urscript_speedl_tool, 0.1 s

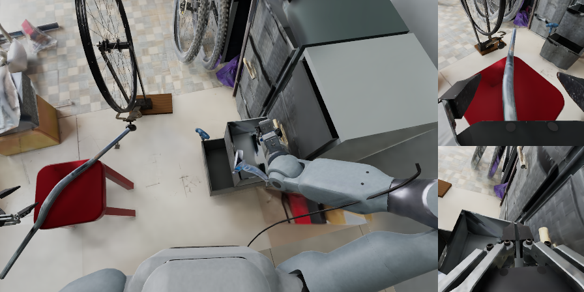R 225 778 376, 0 59 80, 89 -37 28, 5. L -603 809 97, 53 49 70, 83 -13 -54, 101. Camera 1300, 6 94 34, 100 -6 0

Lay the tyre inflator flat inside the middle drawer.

speedl(in_tool([-0.122, -0.136, -0.030, 0.69, -0.48, -0.58]), a=5) # right
rq_move(218) # right
speedl(in_tool([0.000, 0.000, 0.000, 0.00, 0.00, 0.00]), a=5) # left
rq_move(0) # left
